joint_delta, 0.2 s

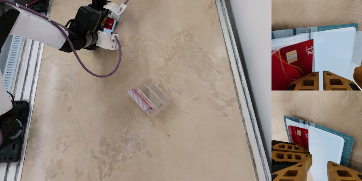R joints 49 109 51 13 -17 74, 262 68 34, 23 70 -68, -22 -64 -73, 22. L joints -24 104 58 -40 24 -8, 258 116 19, -11 -39 -91, -28 -87 41, 0. Camera 382 -537 753, 2 44 -90, 100 -3 1

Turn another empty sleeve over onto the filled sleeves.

R506495499503498498499 L500512498500490495500
